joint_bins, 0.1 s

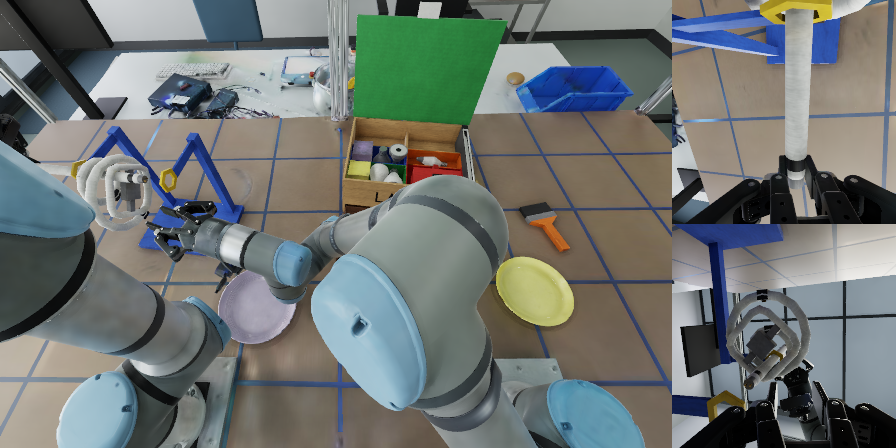R joints 138 -46 101 -235 -69 -178, 336 367 267, 34 94 0, -94 34 3, 38. L joints -35 -85 -108 -58 77 -212, 457 686 297, 36 12 -92, -93 13 -34, 19. Camera 1 -5 750, 55 3 -83, 1 -100 -2

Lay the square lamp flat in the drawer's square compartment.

128 129 127 127 129 128 111 128 128 128 128 128 128 0
